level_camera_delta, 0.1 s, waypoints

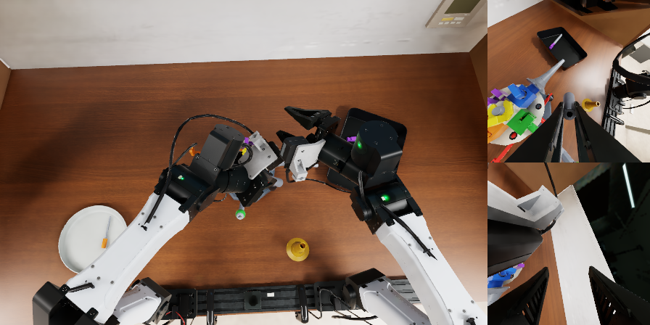R 88 566 309, -74 18 65, 20 -86 47, 57. L 58 667 223, 72 66 20, 47 -24 -85, 16. Camera 903, 0 93 37, 100 0 0

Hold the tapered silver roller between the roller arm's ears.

R486514510496500500499 L490450580481477447484
